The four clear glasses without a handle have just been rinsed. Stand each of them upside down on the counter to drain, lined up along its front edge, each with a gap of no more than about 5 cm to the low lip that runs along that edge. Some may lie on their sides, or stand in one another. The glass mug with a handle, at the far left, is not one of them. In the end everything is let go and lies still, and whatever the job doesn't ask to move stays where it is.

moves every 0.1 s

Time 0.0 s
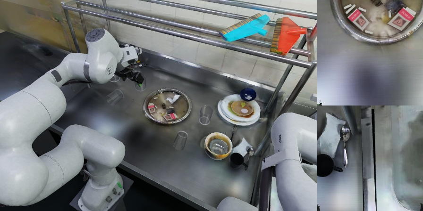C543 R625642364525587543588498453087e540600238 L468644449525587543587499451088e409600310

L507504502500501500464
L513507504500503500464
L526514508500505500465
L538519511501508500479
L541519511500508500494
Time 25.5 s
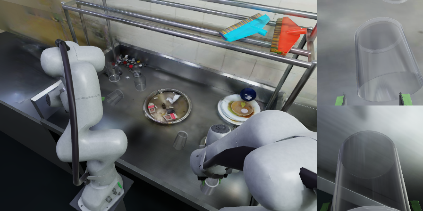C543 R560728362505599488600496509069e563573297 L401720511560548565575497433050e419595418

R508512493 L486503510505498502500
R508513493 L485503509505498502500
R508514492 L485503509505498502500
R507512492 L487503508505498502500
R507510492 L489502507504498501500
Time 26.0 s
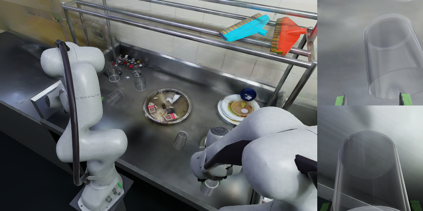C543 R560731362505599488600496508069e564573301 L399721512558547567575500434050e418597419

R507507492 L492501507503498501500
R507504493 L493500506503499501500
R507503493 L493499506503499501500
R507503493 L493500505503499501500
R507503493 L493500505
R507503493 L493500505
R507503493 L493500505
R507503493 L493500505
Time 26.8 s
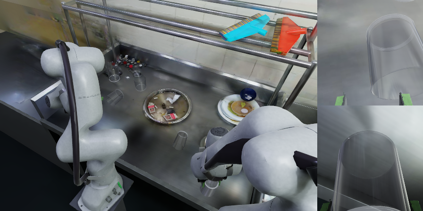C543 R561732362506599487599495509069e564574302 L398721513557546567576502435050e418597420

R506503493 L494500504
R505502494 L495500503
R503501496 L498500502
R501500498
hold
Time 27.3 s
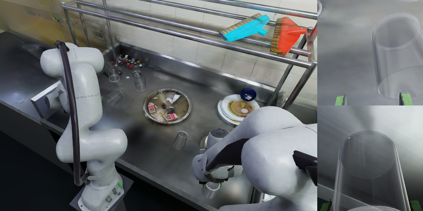C543 R562732360507599487599494510069e564574302 L397721513557546568576503435050e417598420

hold
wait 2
R501499500501499500519 L502507501500499500500
R501499500501499500519 L504514501
R501499500500499500519 L509527502499497500500
R501499500500500500514 L513537503499496500500
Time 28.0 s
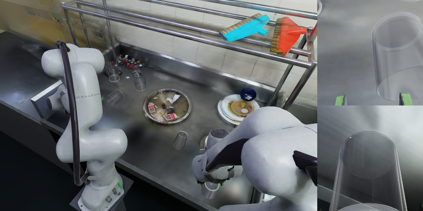C543 R562733361507599487599494510086e564574302 L398724514556544570577503437050e417600422

R500495499 L517537510499496500500
R500490498 L519534516498497501500
R500480497 L519524524498498501500
R499470496 L519516530498499502500
R497457497 L517511529498500502500
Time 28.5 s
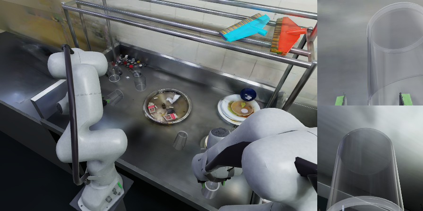C543 R563730360508599487599494509087e563573298 L406734521555542572579502439050e418606428

R494447499501499502500 L515509525497500503500e519511513
R493455500501498503500 L510508516497500502500e518508510
R489457509502499507500 L505507509496499502500
R484460518503500511500 L501506503496499501500
R483469517502501511500 L498504501496499501500
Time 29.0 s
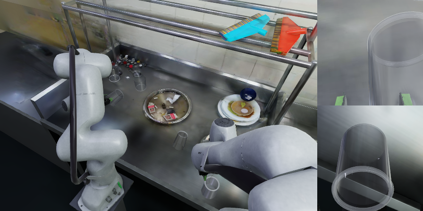C543 R562716363506599490600495507087e561574281 L409735526555543572578504438050e421609431

R479473525501501513500 L498502500496498500460
R475476531501502515500 L499501500496499500460
R476480528501501515500 L500501500496499500460
R474480532500501516500 L500502500496499500465e514500503
R472482535500502518500 L500502500496499500480e515500503
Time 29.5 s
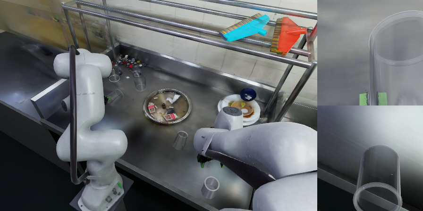C543 R559708374494600496600506503087e563574281 L409735527554543572579505438008e421609431

R474486531499501516500 L501502500496499500491
R473486535499501517500 L502503499496499500493
R472485538500501518500 L503503499496499500493
R474487534500501516500 L502503498496499499493
R473485537500501517500 L501497496496499499493
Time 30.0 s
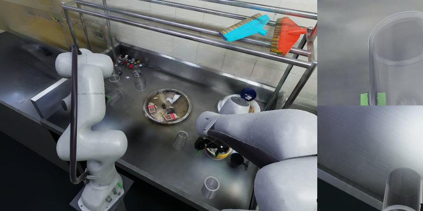C543 R553703386480598500598520498087e565573287 L408735527554543572579505438007e422609431

R472483539501502518500 L500491494496499499493
R474485533500501517500 L500490493496499499493
R474485534501501518500 L500476488496500499493e515480488
R474484534502501519500 L502463483496501499493e516470479
R476487529502501517500 L505459482496501498493
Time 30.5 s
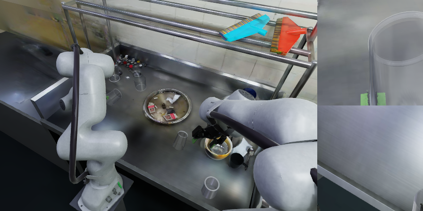C543 R548697397465594505593535494087e567573293 L406733526553545572579506439007e424607430

R477487527502501516500 L515451476496504498493
R477488526502501516500 L523446471497507497493
R476487526502501517500 L527443467497510497493
R477486526503501517500 L535446465497513497493
R477486526503501518500 L542452465498515497493
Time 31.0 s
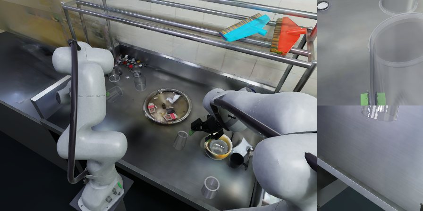C543 R544694404452587510587549491087e568573298 L411720520560545566571507430007e426598423

R478487525504501517500 L545459467498516497493
R478487523504501517500 L548465467498517498493
R478487523504501517500 L549467467497518499493
R479488521504501517500 L544469469498517499493
R480487520505501517500 L544467469498518499493
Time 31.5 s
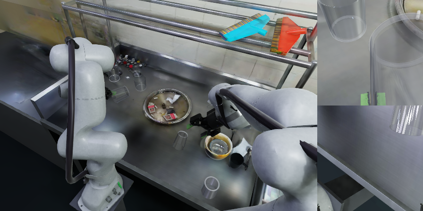C543 R539690410440578516578562489087e569573301 L426712512573545551554507416007e428592417

R480487520505502518500 L544466468498519499493
R481488519505502517500 L540468470498517500493
R482488518505502517500 L541468469498517500493
R482488518506502517500 L543468468498518500493
R483488518506502516500 L540469469498517500493
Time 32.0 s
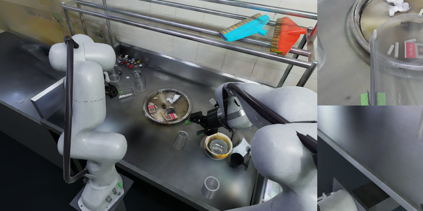C543 R536688413430568521567573487087e570574304 L439706506582545535536508407007e430589414

R483488518506502516500 L540469469498518500493
R483487518507503517500 L541468469498518500493
R484487518507502516500 L538470471498517501493
R484488518507503516500 L539470471498518501493
R485487518507503517500 L540469471498519501493
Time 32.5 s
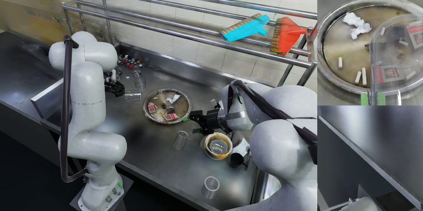C543 R531685416421554528553584488087e570574307 L454699498588545515512509401007e433586410

R486488517507503515500 L536471473498517501493
R487488517507503516500 L536470474498518502493
R487487518508504516500 L537470473498519503493
R488487518508504515500 L534472475498517503493
R489488518508504515500 L536471475498517503493
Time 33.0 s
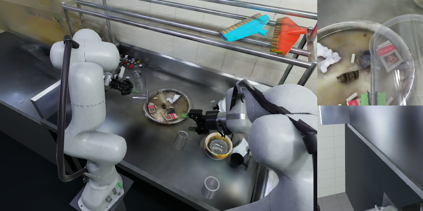C543 R527683419415540534539591489087e571575311 L468693490589545495489511401007e436585407

R489487517508505516500 L537470474498518503493
R490487517508504515500 L533471474497517503493
R491488517508505515500 L534471474497518504493
R492487517508505516500 L535471474497518504493
R493487517508506515500 L533472475498517505493
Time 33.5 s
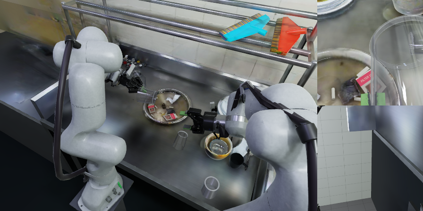C543 R524681422412527539525596491087e571576315 L480687484586545478469512406007e438584405

R493487517508506515500 L534472474498517505493
R494487517509506515500 L535471473498518505493
R494487517509506515500 L533472473498517505493
R490488522508506514500 L535475473498518505493
R486490526508506512500 L533479474499518506493
